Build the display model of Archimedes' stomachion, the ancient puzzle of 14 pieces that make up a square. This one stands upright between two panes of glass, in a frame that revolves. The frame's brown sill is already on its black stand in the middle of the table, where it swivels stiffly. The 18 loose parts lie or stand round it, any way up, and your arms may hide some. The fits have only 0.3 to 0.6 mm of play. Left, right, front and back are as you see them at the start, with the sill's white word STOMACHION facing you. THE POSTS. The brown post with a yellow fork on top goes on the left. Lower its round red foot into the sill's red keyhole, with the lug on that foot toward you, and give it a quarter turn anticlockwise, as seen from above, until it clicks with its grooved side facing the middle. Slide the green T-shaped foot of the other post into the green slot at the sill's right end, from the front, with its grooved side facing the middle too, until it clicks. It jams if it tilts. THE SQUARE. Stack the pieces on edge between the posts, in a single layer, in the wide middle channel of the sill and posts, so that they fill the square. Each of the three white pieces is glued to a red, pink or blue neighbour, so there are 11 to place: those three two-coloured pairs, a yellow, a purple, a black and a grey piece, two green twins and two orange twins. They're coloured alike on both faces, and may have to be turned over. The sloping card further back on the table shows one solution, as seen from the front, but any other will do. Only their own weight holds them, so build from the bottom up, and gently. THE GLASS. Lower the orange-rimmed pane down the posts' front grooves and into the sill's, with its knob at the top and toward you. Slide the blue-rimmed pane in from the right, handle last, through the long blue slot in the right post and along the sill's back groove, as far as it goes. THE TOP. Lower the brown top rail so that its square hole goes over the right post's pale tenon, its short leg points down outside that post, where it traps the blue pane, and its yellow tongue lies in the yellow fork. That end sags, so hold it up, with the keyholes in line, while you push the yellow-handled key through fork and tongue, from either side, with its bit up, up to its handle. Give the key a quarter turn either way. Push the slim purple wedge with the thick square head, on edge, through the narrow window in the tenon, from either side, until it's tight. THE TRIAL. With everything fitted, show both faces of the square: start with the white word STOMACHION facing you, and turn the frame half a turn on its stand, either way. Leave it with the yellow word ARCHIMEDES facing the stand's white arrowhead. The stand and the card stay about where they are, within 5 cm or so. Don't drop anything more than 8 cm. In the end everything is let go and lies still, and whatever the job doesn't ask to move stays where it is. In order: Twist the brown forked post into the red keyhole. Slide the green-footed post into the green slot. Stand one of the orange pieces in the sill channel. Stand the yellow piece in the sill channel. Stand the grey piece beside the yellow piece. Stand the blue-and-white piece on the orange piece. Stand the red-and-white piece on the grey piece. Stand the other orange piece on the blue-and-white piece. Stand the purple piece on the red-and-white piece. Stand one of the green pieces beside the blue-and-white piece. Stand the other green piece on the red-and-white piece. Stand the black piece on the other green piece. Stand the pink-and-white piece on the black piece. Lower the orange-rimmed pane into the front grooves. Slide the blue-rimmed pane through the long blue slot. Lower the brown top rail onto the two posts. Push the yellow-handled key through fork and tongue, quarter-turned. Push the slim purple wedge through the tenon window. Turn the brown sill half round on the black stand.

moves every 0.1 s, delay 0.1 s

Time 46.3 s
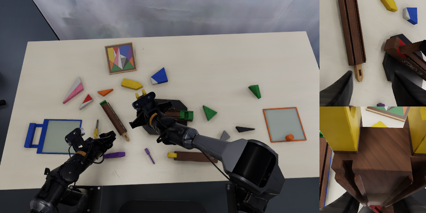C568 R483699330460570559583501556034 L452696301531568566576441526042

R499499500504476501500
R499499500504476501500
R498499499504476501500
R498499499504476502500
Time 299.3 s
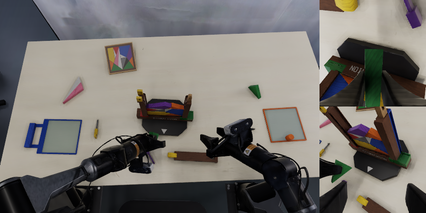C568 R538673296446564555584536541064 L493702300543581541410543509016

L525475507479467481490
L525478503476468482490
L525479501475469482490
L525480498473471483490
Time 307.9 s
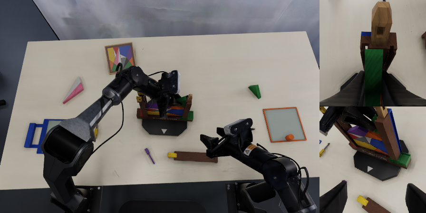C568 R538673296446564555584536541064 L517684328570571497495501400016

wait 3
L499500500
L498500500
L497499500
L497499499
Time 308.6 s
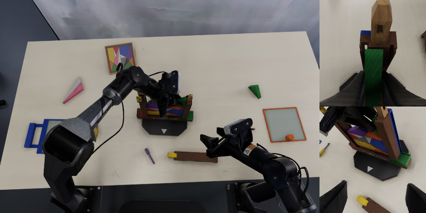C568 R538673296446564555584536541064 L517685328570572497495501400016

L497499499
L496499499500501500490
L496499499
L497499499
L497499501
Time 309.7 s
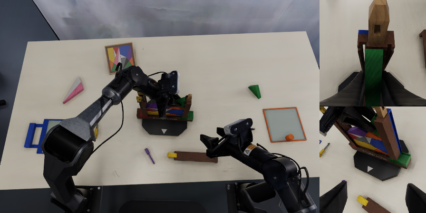C568 R538673296446564555584536541064 L516685328569572496494500400016

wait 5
L501500500
L502500500
L503501500
L504501500
L505501500
L505501500
L505501500
L504501500
L504501500
L504501501
L503501502
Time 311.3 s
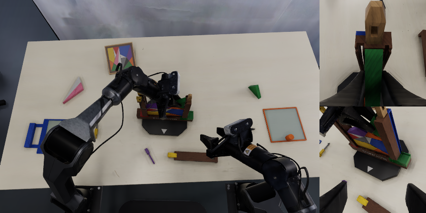C568 R538673296446564555584536541064 L517685327570572495493500400016

L501501502
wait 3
L500502500
L501503501
L500505501
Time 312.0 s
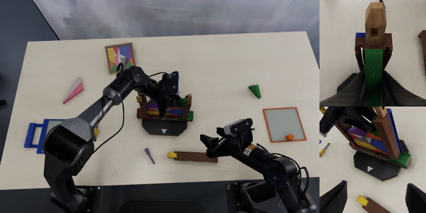C568 R538673296446564555584536541064 L517685327569572495493500400016

L500506501
L500506501
L501507500
L500506500
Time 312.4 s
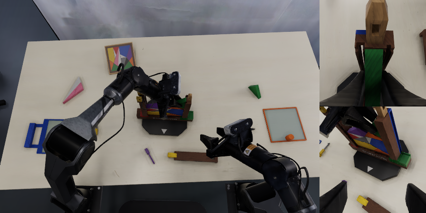C568 R538673296446564555584536541064 L517686328569572495493500400016

L500505499
L500503499
L500502499
L500502499
L500502499
L500502499
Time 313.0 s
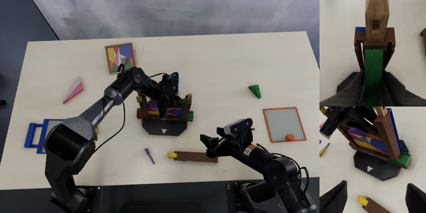C568 R538673296446564555584536541064 L517687328569572495493500400016

hold
hold
hold
hold
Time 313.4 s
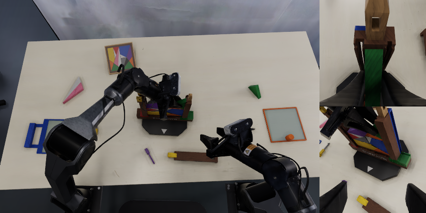C568 R538673296446564555584536541064 L517687327570572495494500400016

L500500500
L500500501
L500500501500500500520
L500500501500500500520
L500500501500500500515
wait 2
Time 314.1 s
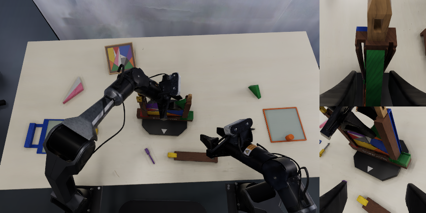C568 R538673296446564555584536541064 L517687327570572495494500400034

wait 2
R502501507495505504500 L500492500
R504502514490511507500 L500484500
R508503523483518511500 L495478498499497500500
R510502531480523514500 L490474495498494501500
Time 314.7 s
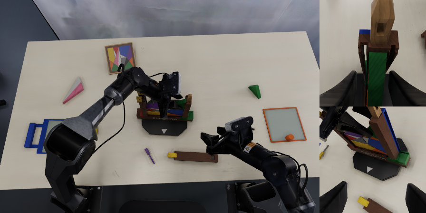C568 R539674299447565554585541534064 L518686328570571496495500400034

R514503536478528517500 L480470490497489501500
R516505539477530519500 L471468486496485501500
R520507540477531520500 L460468481494478501500
R522508541477531521500 L453468478494473501500
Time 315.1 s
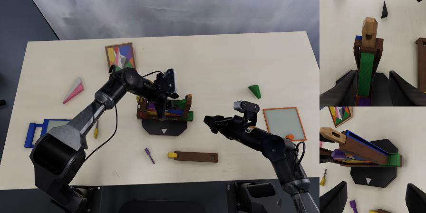C568 R543675310452570552581559496064 L513677324570571501506496400034

R525510540478531522494 L446472473493468499500
R527511540479531522494 L443476471493465498500
R531514538479532522491 L441485468493463496500
R533514537480532522494 L440491467493463495500
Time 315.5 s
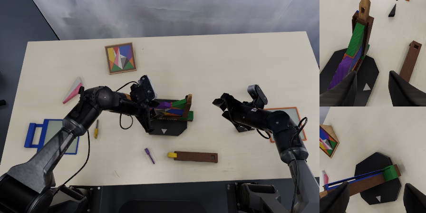C568 R552680323454573550557568454058 L497668313567572518538488408034

R536516536481532523492 L442501466494463492500
R539518534482532523494 L444507466494463491500
R542519532483532524491 L451513471495466490500
R543521530483532524493 L456515475496470490500
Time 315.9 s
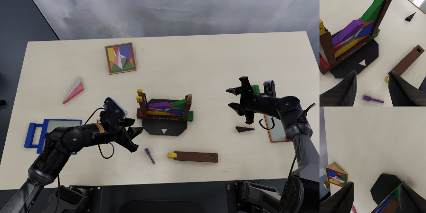C568 R564686335456574551519563425047 L480668300562569538569477431034

R546523528484532525494 L465515482498475492500
R547524525484533525500 L472514487499480493500
R550526522485533525500 L482508495500487495500
R551527519486533526500 L490503499501493498500
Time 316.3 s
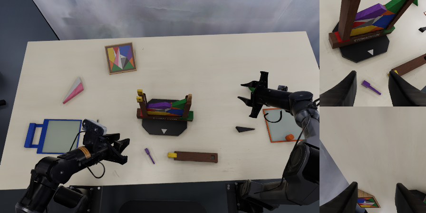C568 R579695344456572553475547415040 L469673292556565551581467452034

R552529515487532526500 L495499502502496499500
R552530512487532526500 L497498503502497500500
R548529508489529525500 L497499503
R544527506491527523500 L497499502
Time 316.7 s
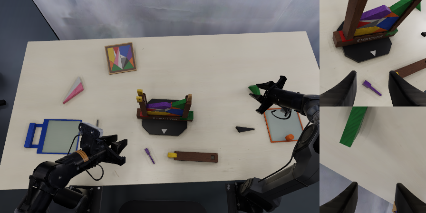C568 R597705349458570558436523426040 L468673292555564554583466456034

R535522503493522519500 L498499501
R529518502495518516500
R517509501497511511500
R507503501499505507500
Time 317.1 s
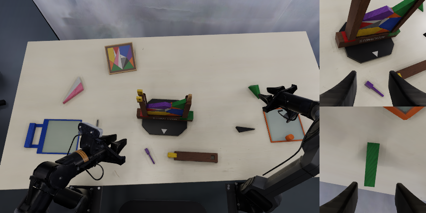C568 R608713350460568562418504443040 L467674293554564555584467456034

R501500501500502504500
R499499502
hold
hold
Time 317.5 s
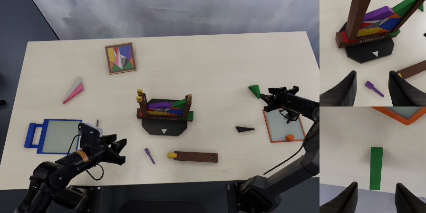C568 R609713350460567563416502445040 L467674293554564555584467456034

hold
hold
hold
hold
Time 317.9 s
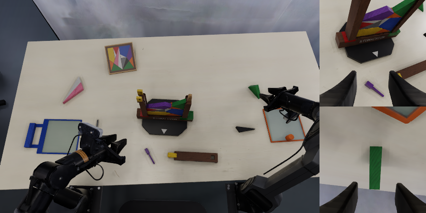C568 R609713351459567563416500446040 L467674292554564555584467456034

hold
R497506505
R494511511
R491515515
R491515515
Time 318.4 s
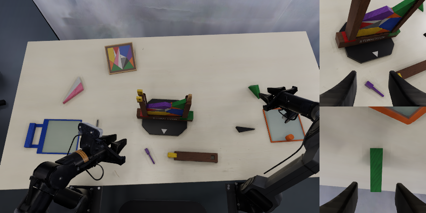C568 R609715352459566563415498447040 L467674292554564555584467456034

R493513514
R496511511
R498508508
R498507506
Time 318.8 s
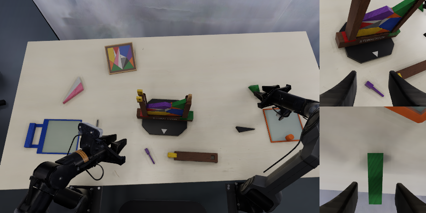C568 R606719356458566563415497447040 L467674292554564555584467456034

R498506506
R497507507
R497507507
R497507507
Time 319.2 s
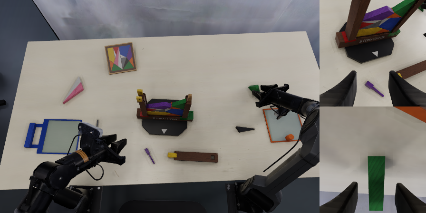C568 R605721358459566563415497447040 L467674292554564555584467456034

R498505504
R499504503
R500503501500499498460
R500502501500499498460
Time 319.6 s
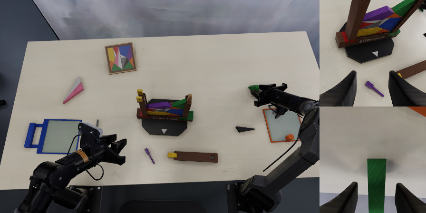C568 R604722359459566563415497447033 L467674292554564555584467456034

R500502501500499498474
R499502500500499498485
R499502500500499498485
R500501500500499499485
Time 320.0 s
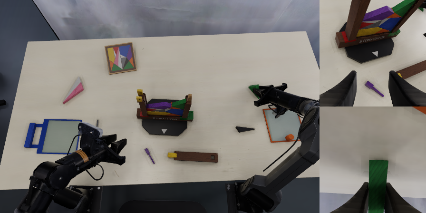C568 R604722359459566563415498447015 L467674292554564555584467456034

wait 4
R499493500
R498485500500499500490
R493481503502495497490
R489477506505491495490
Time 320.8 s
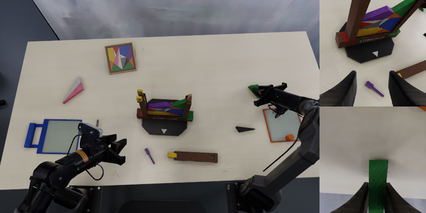C568 R604721359459567562416499446015 L467674292554564555584467456034

R482473510509485492490
R476471511511481489490
R468468512514475486490
R463465512516471484490
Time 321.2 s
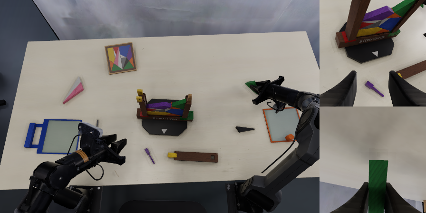C568 R598716362456566560425510434015 L467674292554564555584467456034

R459464512517468482490
R456463510518467481490
R455463508519467481490
R455464506520466482490
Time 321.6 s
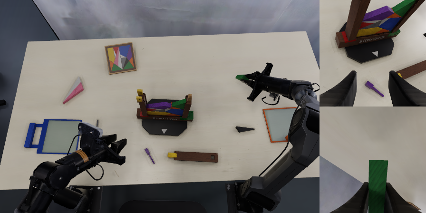C568 R585707366449565556455535418015 L467674292554564555584467456034

R455465503520466482490
R454465501520466483490
R454465499521467483490
R454465497521467483490
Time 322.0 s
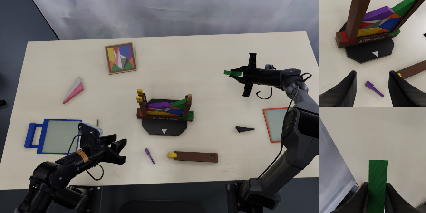C568 R571699367442565549495557418016 L467674292554564555584467456034

R455466495522467484490
R455466493522466484490
R455467490523466484490
R456467489523467484490
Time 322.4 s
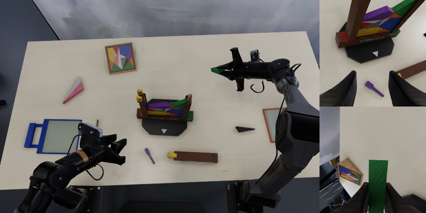C568 R556690366436565541532571438016 L467674292554564555584467456034

R456468486523467485490
R457468485523467486490
R458469483524467486490
R459470481524466487490
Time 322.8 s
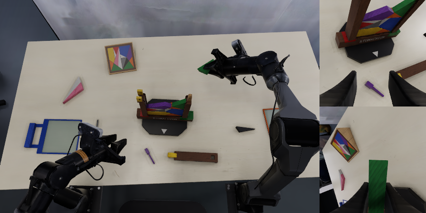C568 R541683362433566533560575472016 L467674292554564555584467456034

R460471479525467487490
R461472478525467487490
R462473476525467488490
R462473475525467488490
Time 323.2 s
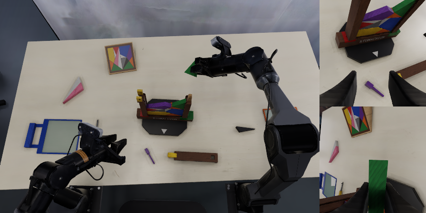C568 R528676356431568526572567516016 L467674292554564555584467456034

R464475474525466489490
R465477473526466490490
R466480472526466491490
R466482471526467491490
